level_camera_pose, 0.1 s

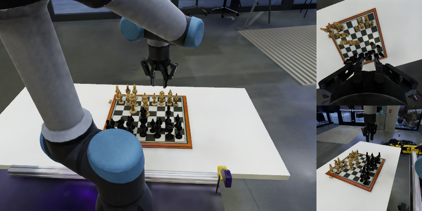R 2 451 767, 1 100 1, 94 -1 -34, 36. Camera 685, 0 59 81, 100 1 0
R500613442501600501594499466036

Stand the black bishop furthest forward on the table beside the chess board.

R507629449500600500598500481036
